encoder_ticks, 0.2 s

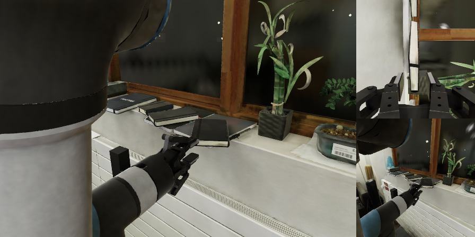R joints -235 -18 116 -278 -30 -90, 556 -186 23, 100 9 0, 0 0 100, 30. Camera 189 -481 271, 70 63 -34, 66 -75 -2
-626,1845,3369,-1117,1707,1020,30

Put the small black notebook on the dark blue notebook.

-624,1847,3369,-1118,1704,1020,30
